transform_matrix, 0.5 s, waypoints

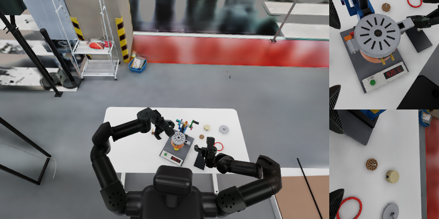R 455 -270 100, 70 -3 -71, -6 -100 -1, 96. L 477 9 215, 1 -28 -96, -63 75 -22, 96. Camera -109 45 1399, 56 -1 -83, 2 -100 2
right matrix: 0.713 -0.059 0.699 0.455 -0.051 -0.998 -0.032 -0.270 0.699 -0.013 -0.715 0.100; gripper: 0.096
left matrix: -0.779 -0.627 0.007 0.477 -0.604 0.747 -0.277 0.009 0.168 -0.220 -0.961 0.215; gripper: 0.096

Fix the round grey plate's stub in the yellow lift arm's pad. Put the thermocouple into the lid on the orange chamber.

right matrix: 0.655 -0.226 0.721 0.571 -0.149 -0.974 -0.170 -0.419 0.741 0.004 -0.672 0.052
left matrix: -0.940 -0.204 0.275 0.549 -0.228 0.972 -0.061 0.081 -0.254 -0.120 -0.960 0.101
